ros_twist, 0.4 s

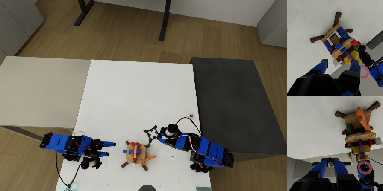R 57 -94 171, 20 69 -70, -95 31 3, 13. L -6 122 144, -4 -73 -68, 71 -51 49, 45. Camera -90 -19 824, 47 2 -88, 8 -100 2

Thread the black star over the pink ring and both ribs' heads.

right_twist: {linear: {x: -0.132, y: 0.117, z: 0.078}, angular: {x: -0.01, y: 0.02, z: 0.62}}
right_gripper: {position: 0.000}
left_twist: {linear: {x: 0.000, y: 0.000, z: 0.000}, angular: {x: 0.00, y: 0.00, z: 0.00}}
left_gripper: {position: 0.046}
